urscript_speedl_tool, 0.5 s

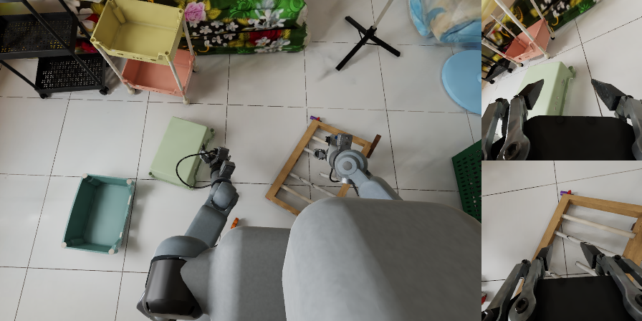R 343 1045 337, 0 91 42, 99 5 -9, 56. L -117 1057 367, -21 55 81, 89 44 -7, 88. Camera 1201, 0 96 28, 100 0 0

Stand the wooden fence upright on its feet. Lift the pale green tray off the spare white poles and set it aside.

speedl(in_tool([-0.026, -0.086, 0.065, -0.22, -0.45, 0.21]), a=5) # right
rq_move(114) # right
speedl(in_tool([-0.048, -0.006, 0.035, 0.39, -0.09, 0.32]), a=5) # left
rq_move(36) # left
